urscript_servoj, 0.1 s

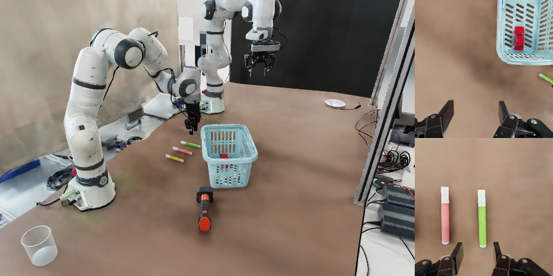R joints 56 20 20 -120 -11 138 -99, 135 35 101, 1 0 -100, -7 100 0, 45. L joints -20 0 -21 -97 1 97 15, 427 169 422, 0 0 -100, -82 -57 0, 63. Camera 882 -1126 857, -43 75 -50, 87 49 0
servoj([0.9781, 0.3511, 0.3565, -2.1002, -0.1968, 2.4142, -1.7362]) # right
rq_move(125) # right
servoj([-0.3549, -0.0051, -0.3682, -1.7004, 0.0105, 1.6875, 0.2693]) # left
rq_move(73) # left

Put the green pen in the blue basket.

servoj([0.9767, 0.3575, 0.3579, -2.1017, -0.1937, 2.4303, -1.7360]) # right
rq_move(74) # left
